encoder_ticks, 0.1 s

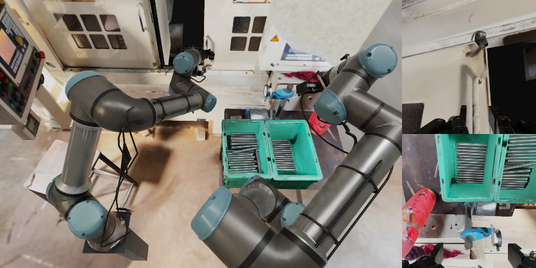R joints 46 -126 110 -95 -70 -41, 383 -407 414, 48 2 -88, -3 100 1, 88. L joints 50 -53 84 -183 -72 -9, 796 -42 258, 84 -30 -46, 34 94 0, 34. Camera -192 -21 1044, 54 0 -84, 1 -100 1
2569,620,3298,967,1256,1576,88,2613,1446,3009,-33,1228,1940,34

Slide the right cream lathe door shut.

2569,620,3298,967,1256,1576,88,2616,1442,3015,-36,1227,1941,20
